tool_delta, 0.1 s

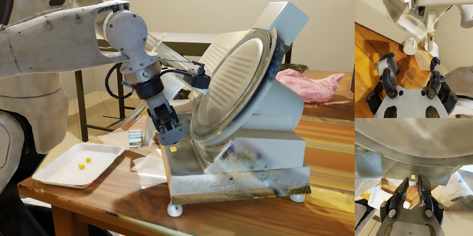R -13 274 679, 37 93 10, 27 0 -96, 23. L -41 288 1073, 4 18 -98, -82 -56 -14, 84. Camera 387, 0 32 95, 100 1 0

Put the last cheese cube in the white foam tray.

R498500512500500500501 L500500500500500500501
